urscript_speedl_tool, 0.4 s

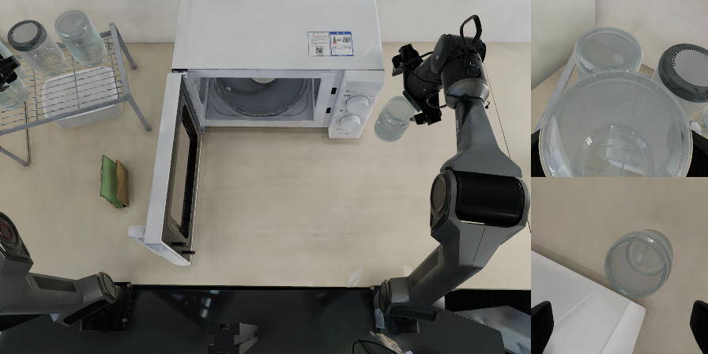R 297 682 469, 1 95 32, 32 30 -90, 99. L -561 585 461, -35 61 71, 86 -9 50, 75. Camera 866, -2 93 38, 100 2 0

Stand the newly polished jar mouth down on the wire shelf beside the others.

speedl(in_tool([0.009, -0.004, 0.052, -0.16, -0.03, -0.07]), a=5) # right
rq_move(0) # right
speedl(in_tool([-0.032, -0.033, 0.053, 0.07, 0.06, 0.07]), a=5) # left
rq_move(168) # left
